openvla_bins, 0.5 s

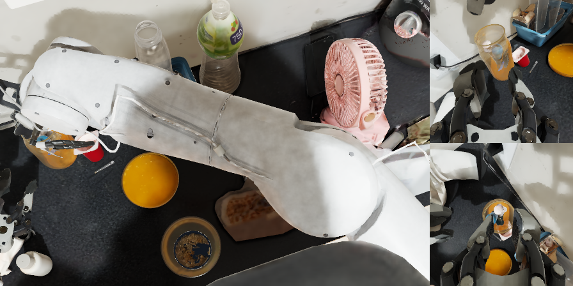R -308 -51 755, -56 6 83, 27 -93 25, 26. L -323 65 769, 26 -79 56, 92 38 12, 29. Camera 896, 0 -33 -94

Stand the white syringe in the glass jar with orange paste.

143 142 107 128 129 128 170 128 128 128 128 128 128 169
